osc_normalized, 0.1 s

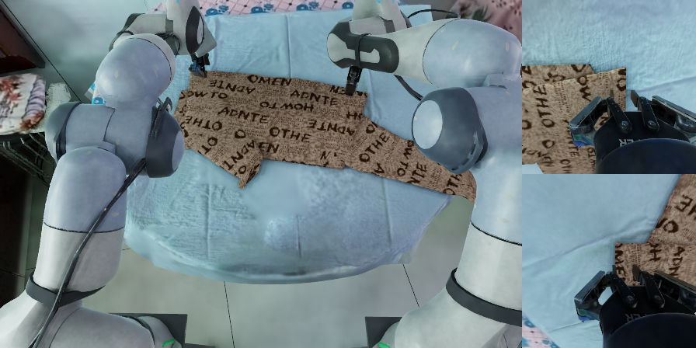R 723 -233 45, -1 -1 -100, -95 30 1, 42. L 807 224 43, 14 -2 -99, 98 -15 14, 43. Camera -5 -4 933, 44 4 -90, 2 -100 -4

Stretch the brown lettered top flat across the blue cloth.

[0.000, 0.000, -0.017, 0.000, 0.000, 0.000, 0.05, -0.001, 0.001, -0.017, 0.000, 0.000, 0.000, 0.04]
